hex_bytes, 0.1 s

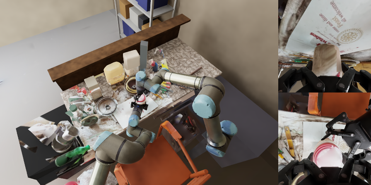R 16 1161 700, 1 100 1, -76 1 -65, 80. L 13 1204 682, 17 53 83, -98 0 20, 86. Camera 1267, 0 84 55, 100 0 0

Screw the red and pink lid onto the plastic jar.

8008008008008008007D8800800800800800800127
